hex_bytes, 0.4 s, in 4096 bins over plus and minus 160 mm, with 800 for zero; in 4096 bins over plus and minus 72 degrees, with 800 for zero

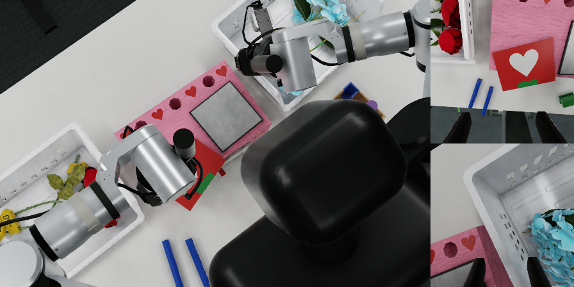R 94 1193 434, -23 91 34, 95 14 28, 48. L -96 1086 126, -3 100 -2, 76 4 65, 74. Camera 1354, 0 98 19, 100 0 0

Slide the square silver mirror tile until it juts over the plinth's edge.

75C33B7F282887F5D87AB8008008008008008002F7
